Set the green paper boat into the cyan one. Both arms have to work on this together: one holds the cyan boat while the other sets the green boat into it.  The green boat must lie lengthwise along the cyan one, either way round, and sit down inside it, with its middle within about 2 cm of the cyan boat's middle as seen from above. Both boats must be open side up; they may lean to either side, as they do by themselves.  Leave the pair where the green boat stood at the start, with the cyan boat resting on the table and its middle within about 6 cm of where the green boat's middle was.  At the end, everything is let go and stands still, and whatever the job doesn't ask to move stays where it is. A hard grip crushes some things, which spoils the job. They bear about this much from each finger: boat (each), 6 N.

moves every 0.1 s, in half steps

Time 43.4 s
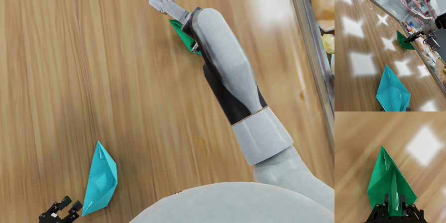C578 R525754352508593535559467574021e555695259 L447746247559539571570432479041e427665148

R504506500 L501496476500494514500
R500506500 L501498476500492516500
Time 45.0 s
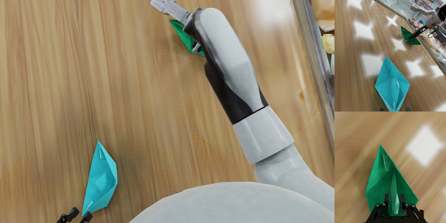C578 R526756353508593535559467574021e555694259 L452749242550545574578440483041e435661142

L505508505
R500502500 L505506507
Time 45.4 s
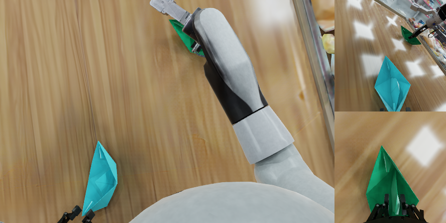C578 R525756353508593535559467574021e555694259 L453750243550545574578440483041e435663142

R500502500 L503506506
L503508506
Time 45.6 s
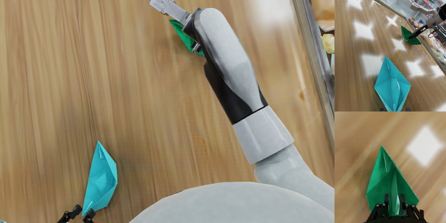C578 R526756353508593535559467574021e555694259 L453751243550545574578440483041e436663143

R500502500 L504508504
L502504502
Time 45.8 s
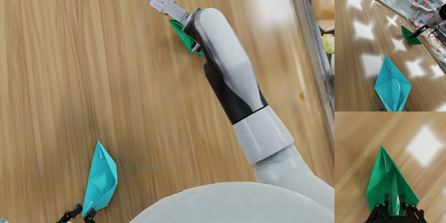C578 R526756353508593535559467574021e555694259 L453751243550545574578440483041e436664143

hold
hold
hold
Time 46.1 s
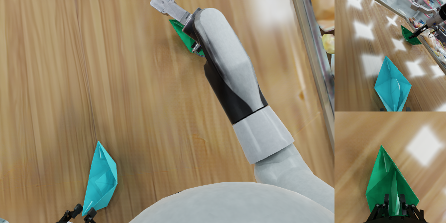C578 R526757353508593535559467574021e555694259 L453751243550545574578440483041e436664143

R500500500500500500487 L500502502500500500478
R500500500500500500487 L500502502500500500478
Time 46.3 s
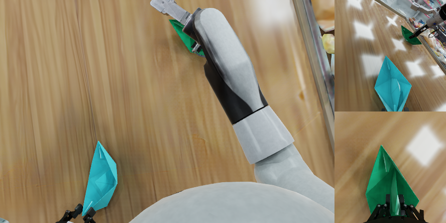C578 R526757353508593535559467574012e555694259 L453751244550545574578440483028e436664143

R500500500500500500492 L500502500500500500484
hold
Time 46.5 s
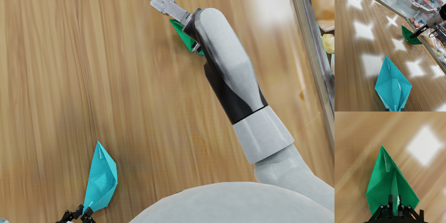C578 R526757353508593535559467574007e555694259 L453751244550545574578440483021e436664143

hold
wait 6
R500486500 L500488500
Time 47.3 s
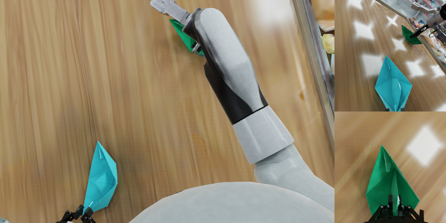C578 R525756353508593535559468574007e555694260 L453751244550545574578440483020e436664143

R500472500 L500478500
R502448504 L498466500
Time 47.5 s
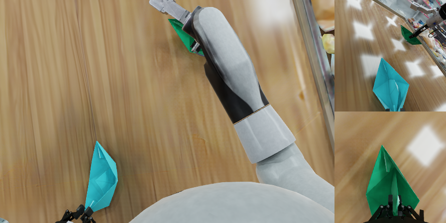C578 R525753352507594534559468574007e557694260 L454749244550544574578440483019e436662142

R503436506 L498458500
R505456509 L498472498
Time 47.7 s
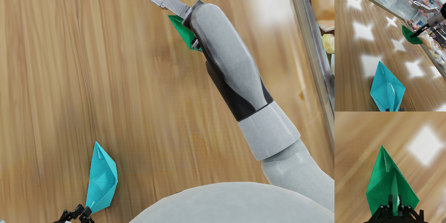C578 R525748353507594534559468574007e559693262 L454745244550544574578440483019e436660141

R505482509 L498490498
R504498500
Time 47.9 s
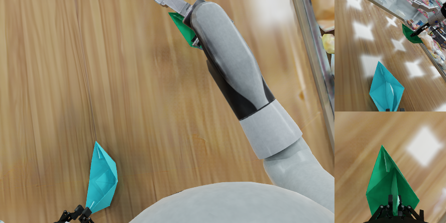C578 R525747353508593535559467574007e559693263 L454744244550544574578440483019e436659141

hold
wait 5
L499488494498498500522
